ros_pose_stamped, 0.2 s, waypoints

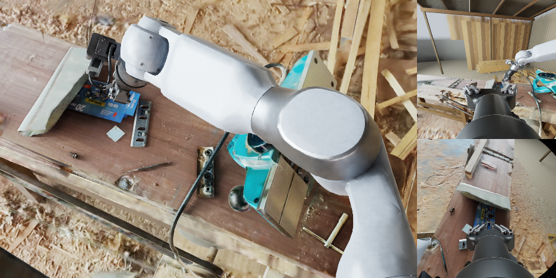R 695 122 44, 33 35 -88, 93 -28 24, 10. L 420 330 258, 93 -26 -25, -26 -96 0, 90. Camera 121 -26 941, 44 -4 -90, -10 -100 0
right_pose: {position: {x: 0.6954, y: 0.1219, z: 0.0440}, orientation: {x: -0.761, y: -0.599, z: -0.246, w: 0.038}}
right_gripper: {position: 0.0101}
left_pose: {position: {x: 0.4198, y: 0.3298, z: 0.2584}, orientation: {x: 0.784, y: -0.106, z: 0.606, w: 0.081}}
left_gripper: {position: 0.0898}

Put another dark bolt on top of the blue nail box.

right_pose: {position: {x: 0.6963, y: 0.1233, z: 0.0407}, orientation: {x: -0.762, y: -0.598, z: -0.245, w: 0.039}}
right_gripper: {position: 0.0223}
